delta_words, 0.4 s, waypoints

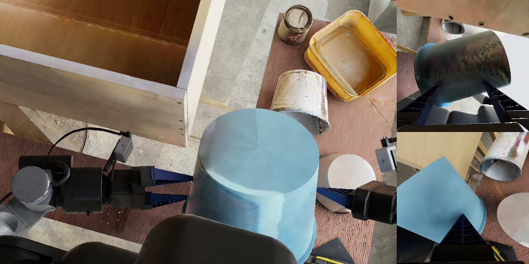R 240 887 87, -77 55 32, 63 73 25, 0. L -26 890 91, 98 15 9, 13 -96 25, 103. Camera 1083, 0 97 22, 100 0 0

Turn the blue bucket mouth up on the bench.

R left 6 up 15 away 2 ccw 1 tipleft 1 L right 7 up 19 away 1 tipnear 15 tipright 1
